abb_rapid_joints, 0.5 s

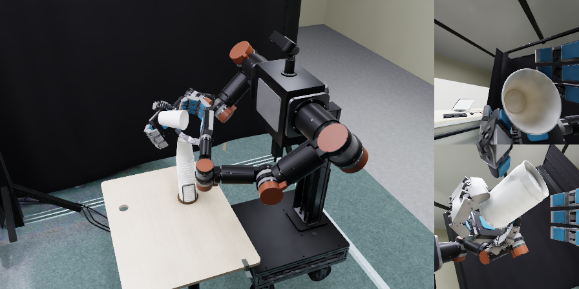R joints 141 -99 47 77 10 -46 -43, 543 -79 519, -34 81 49, -41 -59 69, 97, tips -100 -48 145, -134 -162 144, -108 -181 141, -80 -198 138. L joints -138 -102 -77 43 -106 -93 9, 502 -13 528, 89 -41 19, -42 -61 67, 69, tips -101 55 141, -119 146 144, -85 152 141, -54 162 136. Camera 870 1474 1454, -28 -78 -56, -94 34 0
T_ROB_R: MoveAbsJ [141.4,-99.5,46.5,77.4,10.5,-45.7,-43.2], vmax, fine, tool0;
T_ROB_R: g_MoveTo 97.2;
T_ROB_R: Set_thumb [-99.9,-48.0,145.1];
T_ROB_R: Set_index [-134.5,-161.6,143.9];
T_ROB_R: Set_middle [-108.1,-181.0,141.1];
T_ROB_R: Set_ring [-80.1,-198.3,138.3];
T_ROB_L: MoveAbsJ [-137.5,-102.1,-76.7,43.0,-105.6,-92.8,9.4], vmax, fine, tool0;
T_ROB_L: g_MoveTo 69.0;
T_ROB_L: Set_thumb [-101.1,55.1,141.1];
T_ROB_L: Set_index [-118.8,146.5,143.9];
T_ROB_L: Set_middle [-85.1,152.4,140.8];
T_ROB_L: Set_ring [-54.4,162.1,135.9];

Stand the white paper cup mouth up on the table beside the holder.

T_ROB_R: MoveAbsJ [142.1,-89.5,45.9,80.4,19.8,-42.4,-45.9], vmax, fine, tool0;
T_ROB_R: g_MoveTo 116.8;
T_ROB_R: Set_thumb [-100.2,-43.7,146.7];
T_ROB_R: Set_index [-144.2,-174.7,140.7];
T_ROB_R: Set_middle [-117.4,-194.6,137.7];
T_ROB_R: Set_ring [-89.0,-212.3,134.9];
T_ROB_L: MoveAbsJ [-119.0,-92.2,-70.9,82.4,-106.3,-69.3,-25.7], vmax, fine, tool0;
T_ROB_L: g_MoveTo 68.7;
T_ROB_L: Set_thumb [-101.4,54.6,141.3];
T_ROB_L: Set_middle [-85.0,152.3,140.8];
T_ROB_L: Set_ring [-54.4,162.0,135.9];
